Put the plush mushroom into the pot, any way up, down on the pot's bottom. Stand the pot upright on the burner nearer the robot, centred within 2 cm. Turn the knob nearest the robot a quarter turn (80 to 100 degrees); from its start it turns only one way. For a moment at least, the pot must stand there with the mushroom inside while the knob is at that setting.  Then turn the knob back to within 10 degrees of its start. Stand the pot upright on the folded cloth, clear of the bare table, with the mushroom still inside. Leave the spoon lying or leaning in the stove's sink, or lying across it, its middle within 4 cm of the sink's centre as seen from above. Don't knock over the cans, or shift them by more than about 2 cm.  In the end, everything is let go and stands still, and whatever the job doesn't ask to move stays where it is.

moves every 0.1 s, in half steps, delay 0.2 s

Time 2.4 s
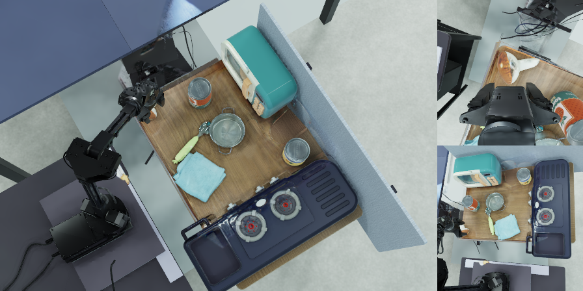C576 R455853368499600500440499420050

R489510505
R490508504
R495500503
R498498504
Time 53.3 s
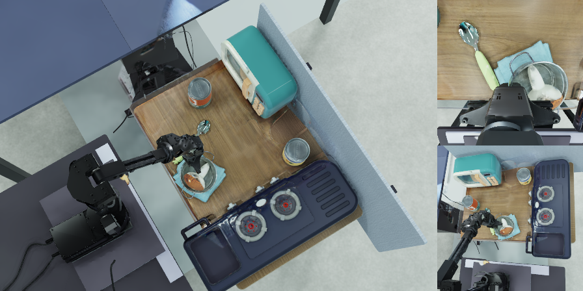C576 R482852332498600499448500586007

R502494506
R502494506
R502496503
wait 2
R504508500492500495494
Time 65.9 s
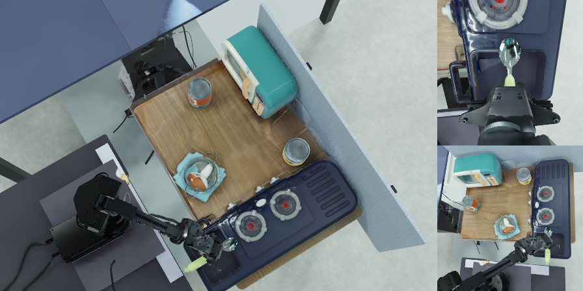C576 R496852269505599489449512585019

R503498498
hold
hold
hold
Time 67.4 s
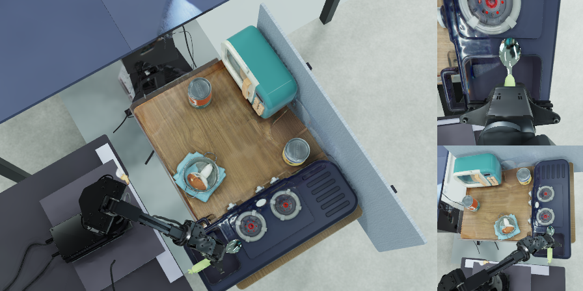C576 R498854268508599488451515586019

R495508508
R494506506
R494506506
R494506506
R494506506
R496504505
R496504505
R496504505
R497502502
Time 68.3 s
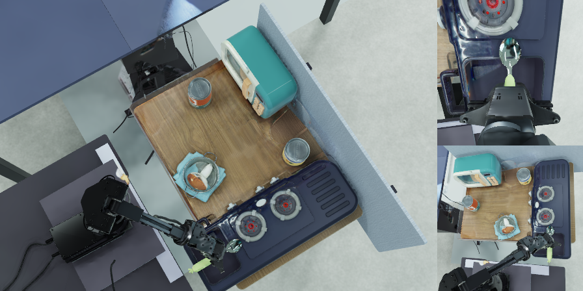C576 R499855268508599488451515586019

R497502502
R497502502
hold
R498502501499498503519
R498502501501500502519
R498502501501500502514
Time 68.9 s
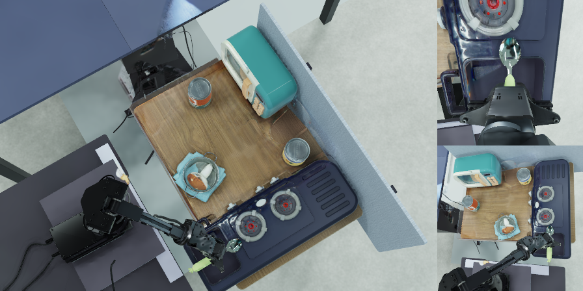C576 R498856269508599488451515586021

R506492494
R506492494
R507494496
R505496497
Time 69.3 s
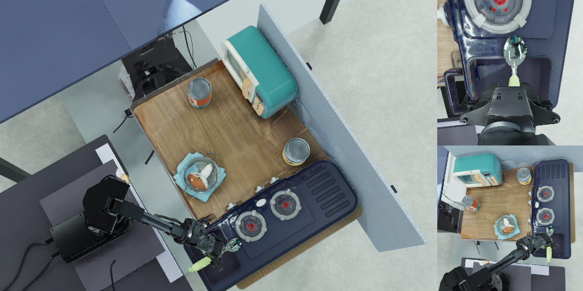C576 R497857270506599489450513586036

R505484497
R503474498501500497500
R502462503
R501452509
R498440523
R493432538
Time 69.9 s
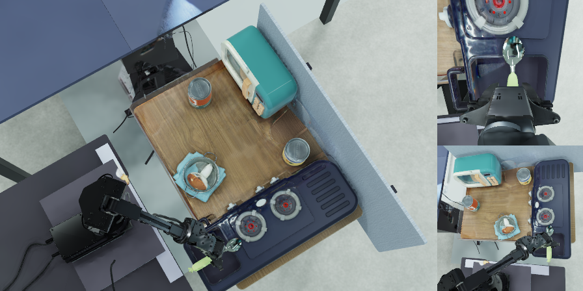C576 R497853270506599489450512586036

R492434550
R491440556
R490456544
R494470532498496497500
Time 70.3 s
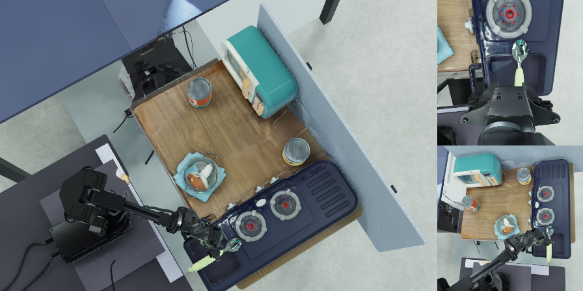C576 R495841276505599489451512586036

R498486515
R500492507
hold
hold
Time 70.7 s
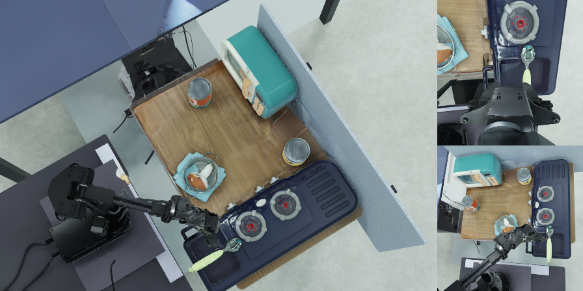C576 R495837281507599489450513585036

hold
hold
hold
hold
hold
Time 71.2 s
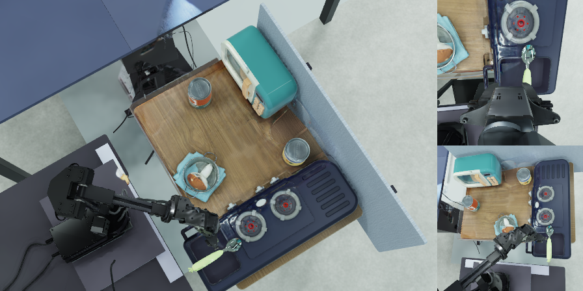C576 R495836282507599489450513585036

hold
hold
hold
hold
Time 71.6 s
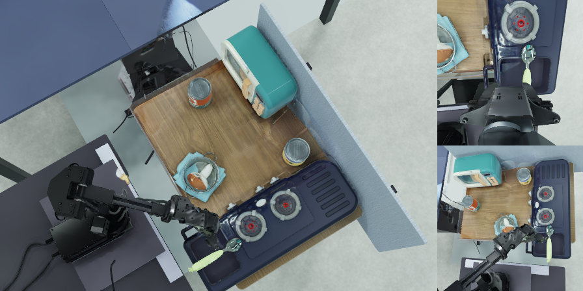C576 R495836282507599489450513585036

hold
hold
hold
hold
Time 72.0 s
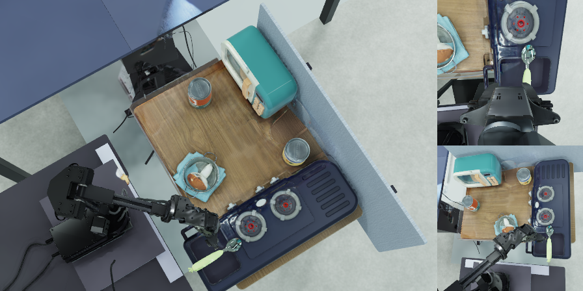C576 R495836282507599489450513585036

hold
hold
hold
hold
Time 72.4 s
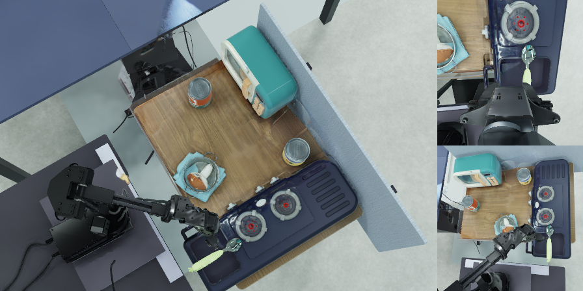C576 R495836282507599489450513585036

done
